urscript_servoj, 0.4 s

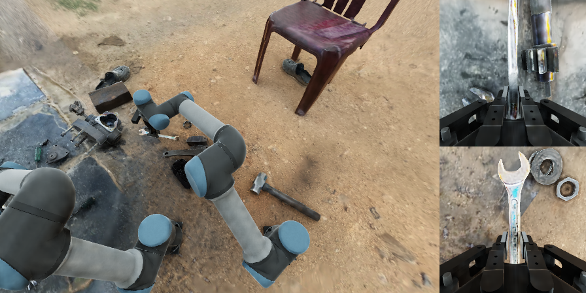R joints -138 -38 54 -106 -90 -39, 514 383 81, 0 0 -100, 99 -16 0, 17. L joints -104 -68 98 -120 -90 24, 10 874 127, 0 0 -100, 79 -61 0, 12. Camera -122 32 1072, 50 0 -87, 4 -100 2
servoj([-2.4077, -0.6581, 0.9355, -1.8470, -1.5720, -0.6781]) # right
rq_move(203) # right
servoj([-1.8087, -1.1807, 1.7086, -2.0957, -1.5718, 0.4230]) # left
rq_move(220) # left

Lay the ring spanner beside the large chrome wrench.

servoj([-2.4196, -0.6987, 0.9037, -1.7741, -1.5719, -0.6896]) # right
rq_move(255) # right
servoj([-1.8535, -1.2514, 1.7297, -2.0469, -1.5719, 0.3780]) # left
rq_move(254) # left
